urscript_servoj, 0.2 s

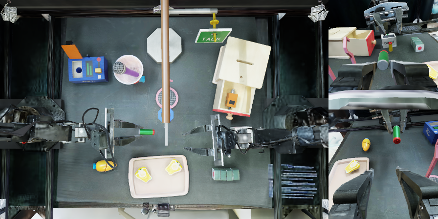R joints 11 -8 63 11 -43 -2, -53 -73 161, -7 97 -24, 100 5 -7, 33. L joints -8 -7 64 -12 -44 14, -23 76 158, -1 -97 -23, -99 3 -10, 17. Camera 19 -3 861, 4 0 -100, 0 -100 0
servoj([0.1874, -0.1393, 1.0975, 0.1925, -0.7477, -0.0334]) # right
rq_move(113) # right
servoj([-0.1450, -0.1272, 1.1186, -0.2116, -0.7711, 0.2462]) # left
rq_move(183) # left

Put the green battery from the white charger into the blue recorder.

servoj([0.1767, -0.3110, 1.1257, 0.1989, -0.4668, -0.0346]) # right
rq_move(110) # right
servoj([-0.0457, -0.3052, 1.1630, -0.2019, -0.5140, 0.3249]) # left
rq_move(211) # left
